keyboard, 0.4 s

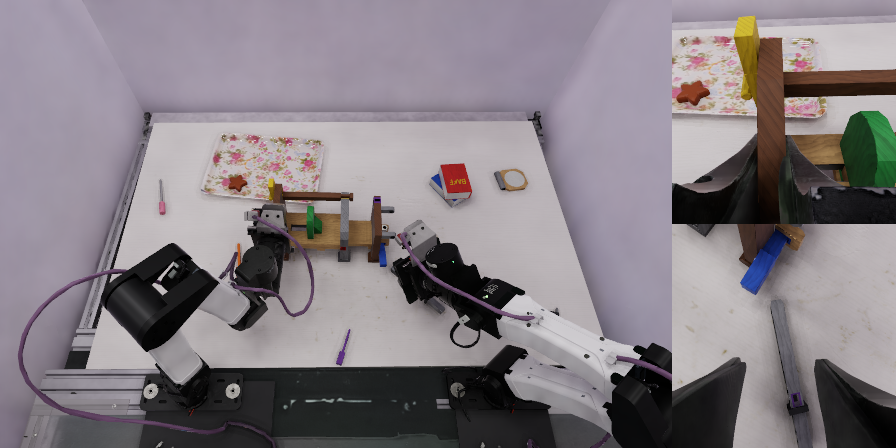R 167 868 414, -37 63 69, 84 -8 53, 49. L -123 827 535, 5 -2 100, 100 -1 -5, 14. Camera 952, 0 85 53, 100 0 0

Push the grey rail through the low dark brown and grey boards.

R> d43 f1 s29 k6 q7 L> x14
